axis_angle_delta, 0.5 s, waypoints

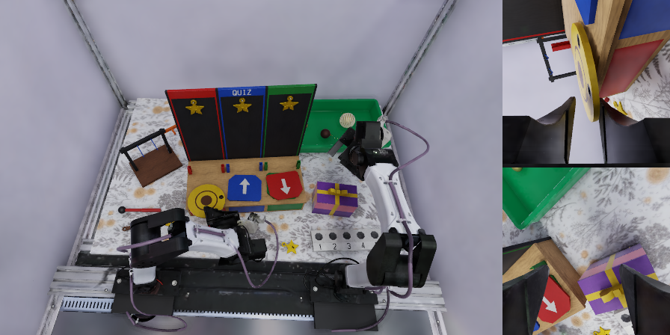R 368 -308 189, 61 -13 -78, -53 -80 -29, 85. L 213 125 93, 90 32 -30, -29 -8 -95, 27. Camera -148 -20 999, 51 1 -86, 4 -100 1

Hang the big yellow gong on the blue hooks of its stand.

right position: 0.0 0.0 0.0
left position: 0.4 -0.2 2.2; rotation: 0.99 0.16 0.07 0.9; gripper: 0.0
